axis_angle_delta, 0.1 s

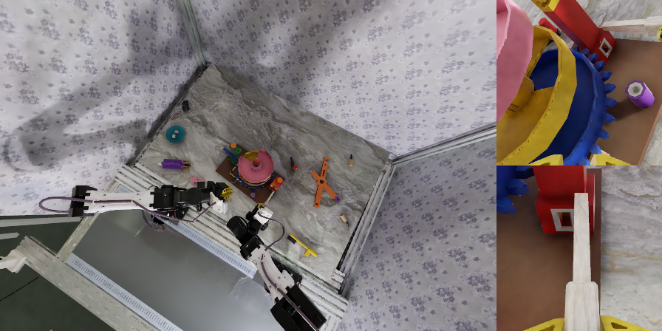R 212 -101 58, 85 -2 -53, -6 -100 -7, 13. L 193 57 165, 60 -64 -48, -78 -34 -53, 13. Camera 168 -44 942, 20 11 -97, 50 -87 0

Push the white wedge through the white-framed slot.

right position: -1.1 0.7 -0.9; rotation: -0.76 -0.28 -0.59 4.4; gripper: 0.0
left position: -1.5 0.4 1.7; rotation: -0.60 0.26 -0.75 14.1; gripper: 1.2
